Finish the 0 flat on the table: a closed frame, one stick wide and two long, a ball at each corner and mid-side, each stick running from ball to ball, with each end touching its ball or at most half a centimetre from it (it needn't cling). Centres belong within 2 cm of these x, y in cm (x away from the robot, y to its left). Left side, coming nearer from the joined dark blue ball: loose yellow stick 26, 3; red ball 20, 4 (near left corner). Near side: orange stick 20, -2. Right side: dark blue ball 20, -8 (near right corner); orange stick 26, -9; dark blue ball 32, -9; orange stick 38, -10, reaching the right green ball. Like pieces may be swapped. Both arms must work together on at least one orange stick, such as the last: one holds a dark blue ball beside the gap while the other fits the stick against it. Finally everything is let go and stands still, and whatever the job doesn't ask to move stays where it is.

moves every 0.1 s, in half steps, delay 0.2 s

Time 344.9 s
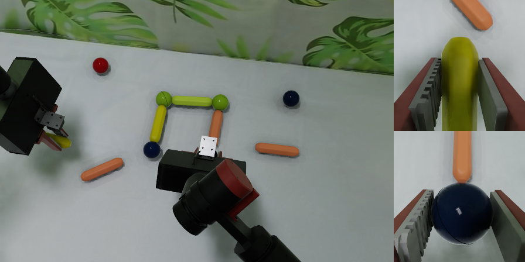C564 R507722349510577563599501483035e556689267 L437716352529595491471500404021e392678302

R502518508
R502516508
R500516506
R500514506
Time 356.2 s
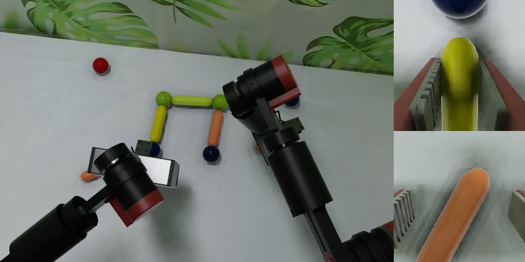C564 R545731357540591515536500407062e553673287 L477733343505595530599500483021e426691277

R500506500e492500494 L500508500
R498506498 L500506500
R500504500 L500502504
L500502506
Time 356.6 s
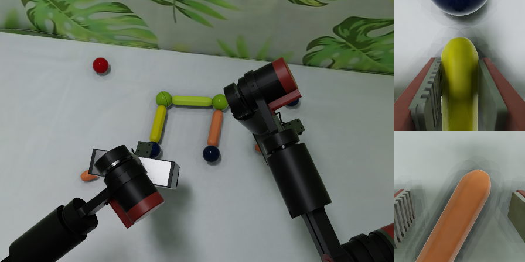C564 R546732357540590515535500407062e552673286 L477735343506595531599500483021e425691277

R500502500 L500500506
R500504500 L500500504
L502500504
L502500504
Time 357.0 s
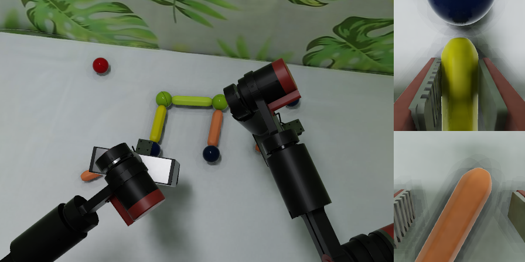C564 R546733357540590515536500407062e552673286 L477735345505595531599500483021e425691277

R500502500 L502500506
R500504500 L502500506
L500500504
R500504500 L500500504
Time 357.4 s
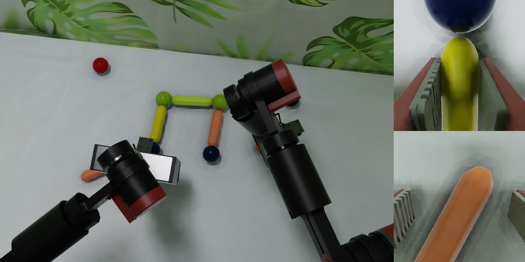C564 R546733357540590515536500407062e552673286 L477735346505595531599500483021e426690278

L502500504
L502500504
hold
hold
